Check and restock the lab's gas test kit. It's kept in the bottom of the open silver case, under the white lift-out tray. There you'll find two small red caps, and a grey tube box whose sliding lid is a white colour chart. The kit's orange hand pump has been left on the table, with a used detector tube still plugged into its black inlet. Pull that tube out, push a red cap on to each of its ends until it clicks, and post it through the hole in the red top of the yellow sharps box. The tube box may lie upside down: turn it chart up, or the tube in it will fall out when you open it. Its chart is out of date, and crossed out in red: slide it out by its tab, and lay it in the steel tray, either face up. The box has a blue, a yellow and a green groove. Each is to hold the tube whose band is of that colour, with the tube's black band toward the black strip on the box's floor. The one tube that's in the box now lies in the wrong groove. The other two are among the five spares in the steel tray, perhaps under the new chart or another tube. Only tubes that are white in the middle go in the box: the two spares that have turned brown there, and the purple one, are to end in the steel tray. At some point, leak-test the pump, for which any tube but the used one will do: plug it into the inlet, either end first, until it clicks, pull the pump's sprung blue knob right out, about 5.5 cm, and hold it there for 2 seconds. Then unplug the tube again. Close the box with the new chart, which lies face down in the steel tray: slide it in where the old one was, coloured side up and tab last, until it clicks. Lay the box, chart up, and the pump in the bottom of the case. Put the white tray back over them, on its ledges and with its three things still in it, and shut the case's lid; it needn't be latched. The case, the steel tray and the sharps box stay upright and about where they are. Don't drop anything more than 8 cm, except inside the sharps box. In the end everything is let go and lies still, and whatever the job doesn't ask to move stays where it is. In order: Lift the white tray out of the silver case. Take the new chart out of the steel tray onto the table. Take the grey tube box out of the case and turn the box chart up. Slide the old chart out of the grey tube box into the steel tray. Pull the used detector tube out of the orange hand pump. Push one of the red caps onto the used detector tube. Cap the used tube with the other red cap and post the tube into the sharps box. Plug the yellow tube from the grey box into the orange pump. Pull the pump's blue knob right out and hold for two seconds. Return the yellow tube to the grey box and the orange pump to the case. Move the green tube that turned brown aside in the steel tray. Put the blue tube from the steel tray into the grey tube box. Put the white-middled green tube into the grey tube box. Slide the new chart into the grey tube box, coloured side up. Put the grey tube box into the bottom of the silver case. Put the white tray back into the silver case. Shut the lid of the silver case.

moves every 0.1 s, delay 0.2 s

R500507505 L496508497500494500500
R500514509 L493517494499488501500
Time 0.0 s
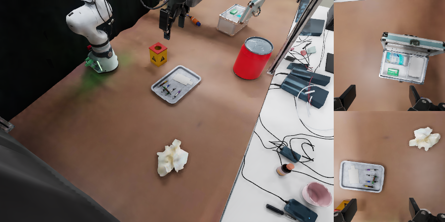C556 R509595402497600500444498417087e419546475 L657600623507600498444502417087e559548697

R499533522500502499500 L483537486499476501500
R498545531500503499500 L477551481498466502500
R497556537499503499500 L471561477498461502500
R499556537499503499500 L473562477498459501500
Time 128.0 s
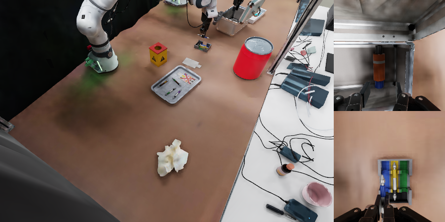C556 R569697553500600500449500414008e471585502 L631674604484597483433477429045e567553690

R512525493
R508520494
R506514496
R503510499
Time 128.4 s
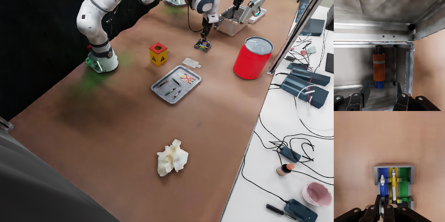C556 R572707551499600500448499415008e473590503 L631674604484597483433477429045e567553690

R502512500
R502513499
R502511499
R503505499
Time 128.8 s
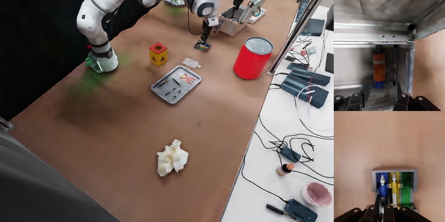C556 R572711551499600500448499414008e475593503 L631674604484597483433477429045e567553690

R502502500
R502500499499500500514
R501501498499500500507
R501501499499500500507
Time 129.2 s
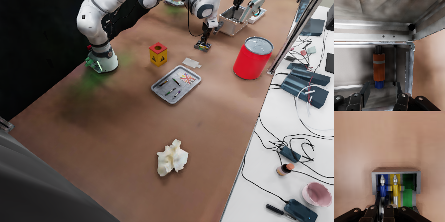C556 R572712551499600500448499414008e475594503 L631674604484597483433477429045e567553690

hold
hold
hold
hold
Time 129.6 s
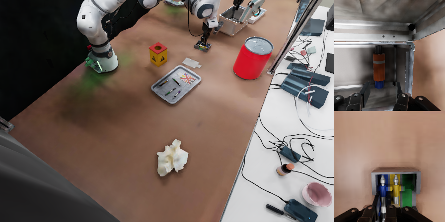C556 R572712551499600499448499414015e475594503 L631674604484597483433477429045e567553690

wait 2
R500492500
R500484500
R498469498500500500525
R496462496501499500525
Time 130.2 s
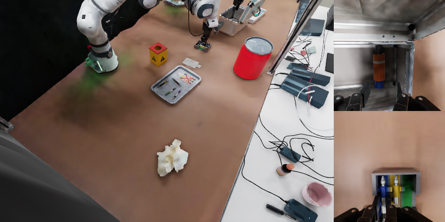C556 R573710550499600499448498414015e474592503 L631674604484597483433477429045e567553690

R482475473501492501522
R469493452501485501512
R462504440502483500500
R463500443502483499500
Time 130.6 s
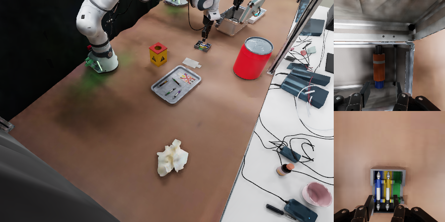C556 R567700540498600498458497409040e469582497 L631674604484597483433477429045e567553690

R463497447501483500500
R464499447501483500500
R464500445501483499500
R464499444501483499500
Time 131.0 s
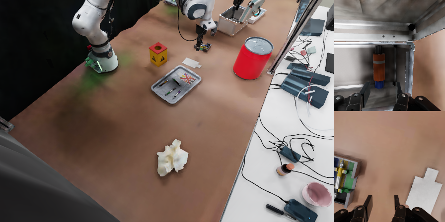C556 R553700516499600499482499402040e459568484 L631674604484597483433477429045e567553690

R463498445501483500500
R464499446501484500500
R465500446501484500500
R464499446501483499500
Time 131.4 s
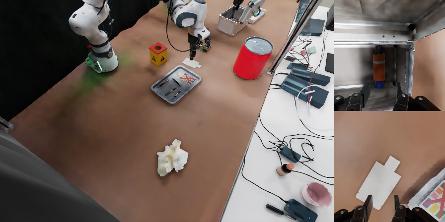C556 R539699492499600499507499400040e448560476 L631674604484597483433477429045e567553690

R465499446501483499500
R465499446501483499500
R465499447501483500500
R465499447501483500500
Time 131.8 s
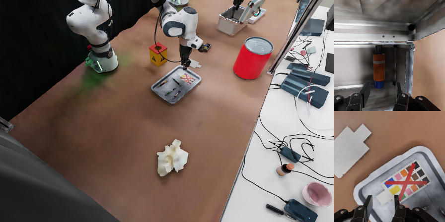C556 R525699468500600499533499405040e438555470 L631674604484597483433477429045e567553690

R465499446501484500500
R465500446501484499500
R468499450501484499500
R470499453500485500500
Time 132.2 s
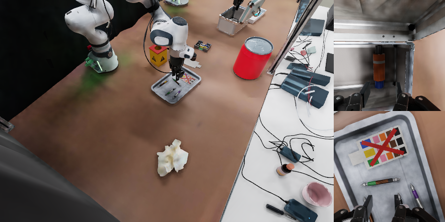C556 R512699444499600500555500416040e430552467 L631674604484597483433477429045e567553690

R479499468500490500500
R486500480500494500500
R494500494501497500500
R497500499
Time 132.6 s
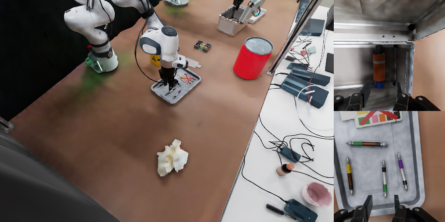C556 R503699429500600500567500426040e426551464 L631674604484597483433477429045e567553690

hold
hold
hold
R503505505500500500484
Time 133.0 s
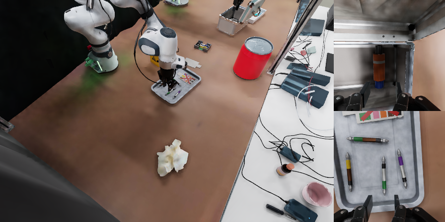C556 R502699428500600500568501427040e426551463 L631674604484597483433477429045e567553690

R507510508500500500484
R513519512500500499487
R515524511
R511521507
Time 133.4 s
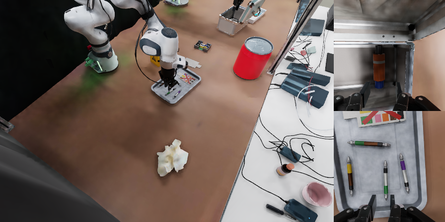C556 R505702432500600501568501427023e428553461 L631674604484597483433477429045e567553690

R506514502
R502510498
R501512499
R502514500
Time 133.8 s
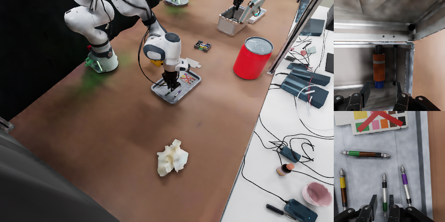C556 R508709434500600501568501427024e433557457 L631674604484597483433477429045e567553690

R501511499
R501506498
R501502499
hold
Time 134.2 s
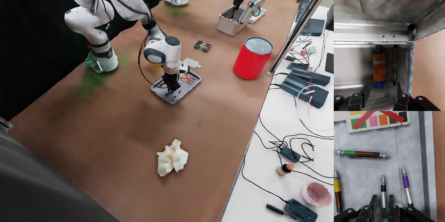C556 R508713434500600501568501427024e435559455 L631674604484597483433477429045e567553690

hold
R499501500499500501476
R499501500499500501476
R500501500500500500478
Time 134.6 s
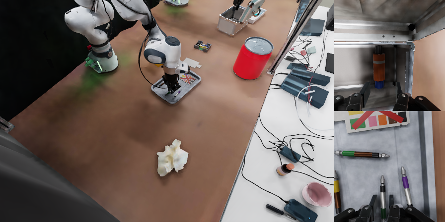C556 R508713434500600501568501427021e435559455 L631674604484597483433477429045e567553690

R500500499500500500489
R500501499500500500492
R501501501500500500492
R500500501500500500492
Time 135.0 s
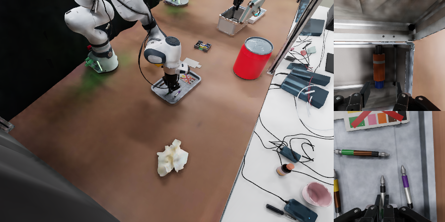C556 R508713434500600500568500427008e435559455 L631674604484597483433477429045e567553690

R500500500
R500491500
R500483500
R503467508500496500492
R507459516500493500492
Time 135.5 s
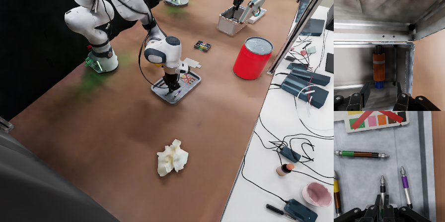C556 R508711434500600500568500427008e434557458 L631674604484597483433477429045e567553690

R520471538500483500492
R529489553501474501492
R535502563501471501492
R536500555500471500492
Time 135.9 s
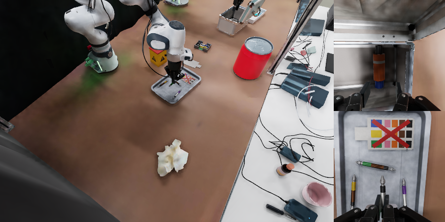C556 R516699449500600500584500446008e432553465 L631674604484597483433477429045e567553690

R536496553500472500492
R535497557500472500492
R536498557500472500492
R535498556499471500492
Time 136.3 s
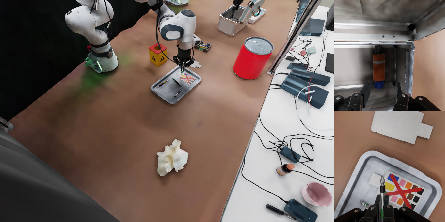C556 R531699473500600501599500487008e440557466 L631674604484597483433477429045e567553690

R536498555500471501492
R537497555500472501492
R537497556500472501492
R536497557499471500492
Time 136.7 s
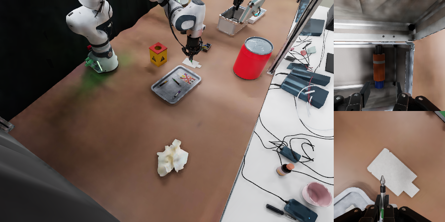C556 R545698498500600501595500530008e451565468 L631674604484597483433477429045e567553690

R536497557499471500492
R537497556500472500492
R536497552500474501492
R535497550499475500492
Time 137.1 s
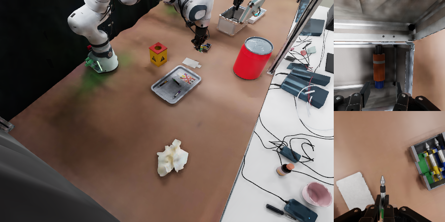C556 R560697523500600500574500568008e464576473 L631674604484597483433477429045e567553690

R525497535499482500492
R516498523500489500492
R507498505500495500492
R503498500
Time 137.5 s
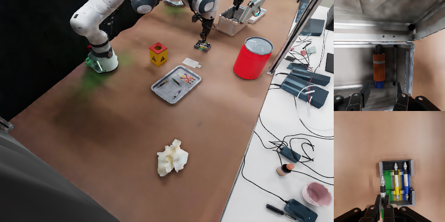C556 R570697539500600500553500585008e472587481 L631674604484597483433477429045e567553690

hold
hold
hold
hold
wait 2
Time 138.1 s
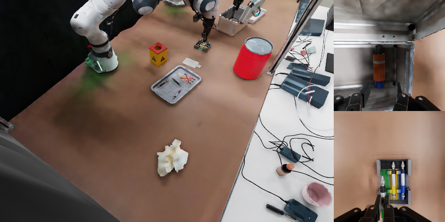C556 R570697539500600500552500586008e473588482 L631674604484597483433477429045e567553690

hold
R497506501
R495513503
R492521506
R492525506
R494521505
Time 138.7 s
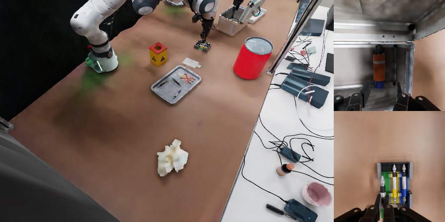C556 R568701540499600500552500586008e473589482 L631674604484597483433477429045e567553690

R498514502
R501511500
R501512500
R502513501
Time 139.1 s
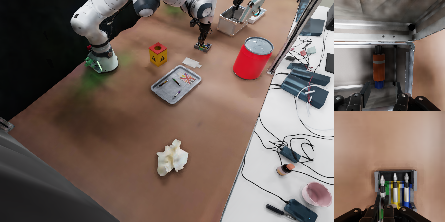C556 R566707541500600500552500586008e474591482 L631674604484597483433477429045e567553690

R502511501
R502505501
R502502501
R502500500500499500514
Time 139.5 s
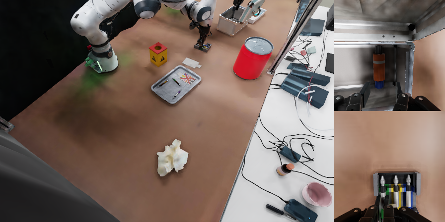C556 R566711541500600500552500586008e475593482 L631674604484597483433477429045e567553690

R502501500500499500507
R501501500500500500507
hold
hold
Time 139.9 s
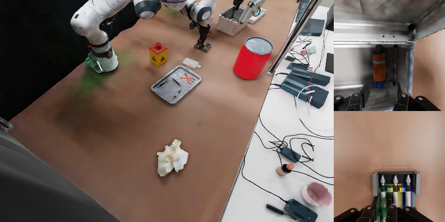C556 R566711541500600500551500586015e475593482 L631674604484597483433477429045e567553690

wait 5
R500493500
R500485500
R495478489500500500540
R489477479500500501540
